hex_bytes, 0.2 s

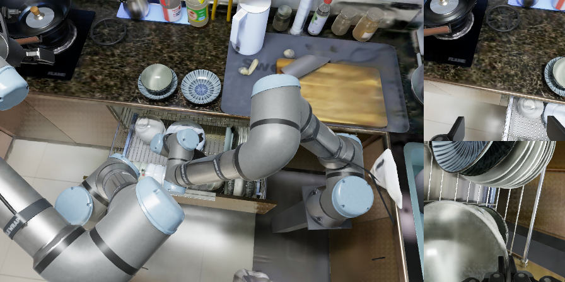R 43 1133 330, 75 65 -12, 66 -75 9, 7. L -488 636 494, -4 88 47, 100 1 6, 88. Camera 1050, 1 93 37, 100 -1 0

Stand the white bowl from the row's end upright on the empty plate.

800800800800800800FFF800800800800800800000
